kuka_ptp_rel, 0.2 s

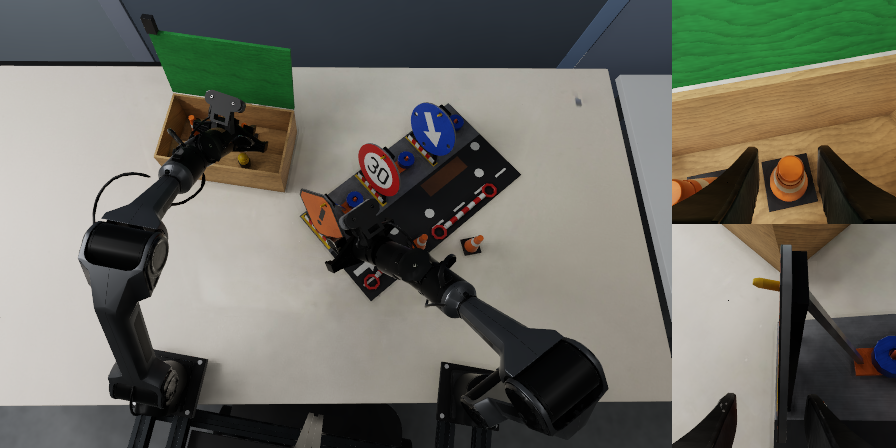R joints 41 92 -41 68 10 -62, 293 -24 103, 41 61 -68, 65 -72 -26, 38. L joints -2 125 -81 -39 11 45, 548 199 69, 67 -22 -71, -30 -95 0, 35. Camera 43 -14 970, 30 0 -95, 4 -100 1

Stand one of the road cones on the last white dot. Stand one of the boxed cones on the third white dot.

R: PTP_REL {A1 0.10, A2 0.00, A3 0.29, A4 0.83, A5 -0.12, A6 -0.73}
R: GRIP(38.8)
L: GRIP(35.0)
